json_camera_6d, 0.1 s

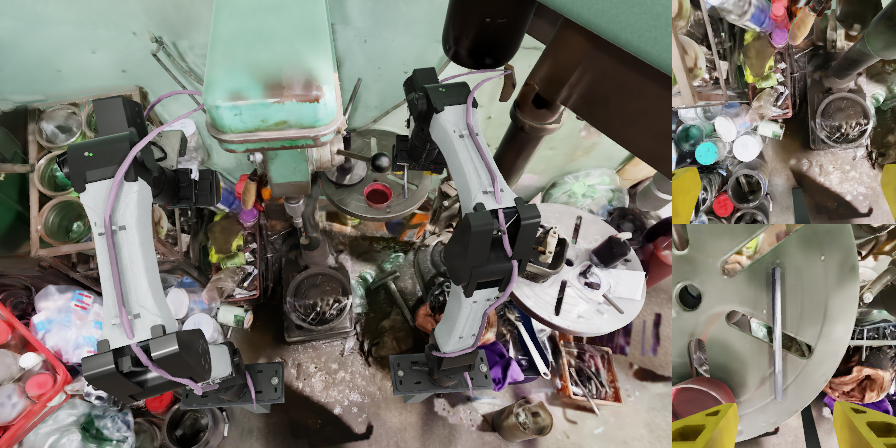R 170 -119 822, 1 30 95, 100 6 -3, 49. L -279 -54 683, -2 7 100, 100 -6 2, 94. Camera 1245, 0 -52 -85
{"right": {"position": [0.170, -0.119, 0.822], "rotation": [0.069, -0.952, 0.298, 0.997, 0.062, -0.035], "gripper": 0.049}, "left": {"position": [-0.279, -0.054, 0.683], "rotation": [-0.066, -0.995, 0.071, 0.998, -0.065, 0.022], "gripper": 0.094}}

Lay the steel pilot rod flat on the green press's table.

{"done": true}
